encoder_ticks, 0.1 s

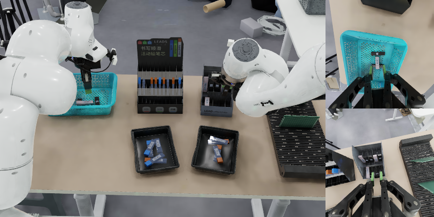R joints 31 7 -7 -123 -40 158 69, 626 -149 143, 59 -1 -81, -13 -99 -8, 15. L joints -23 23 20 -99 -5 123 73, 663 364 87, 3 4 -100, -96 -27 -4, 30. Camera -405 53 968, 74 2 -68, 3 -100 0
2401,2126,1967,649,1588,3850,2834,15,1789,2311,2279,920,1993,3450,2880,30

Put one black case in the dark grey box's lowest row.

2411,2116,1938,625,1434,3886,2925,0,1784,2342,2285,953,2014,3424,2872,30
